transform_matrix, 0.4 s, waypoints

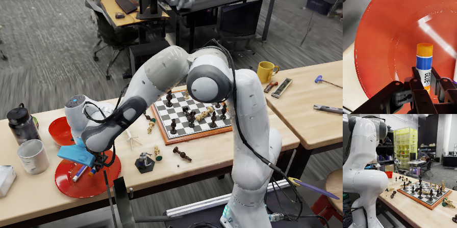R 303 511 45, -1 -3 -100, 64 76 -3, 19. Camera -514 458 965, 73 -24 -64, -31 -95 0
matrix: -0.765 0.644 -0.009 0.303 0.644 0.764 -0.026 0.511 -0.010 -0.026 -1.000 0.045; gripper: 0.019

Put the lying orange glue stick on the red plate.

matrix: -0.763 0.646 -0.003 0.303 0.646 0.763 -0.007 0.520 -0.003 -0.007 -1.000 0.026; gripper: 0.000
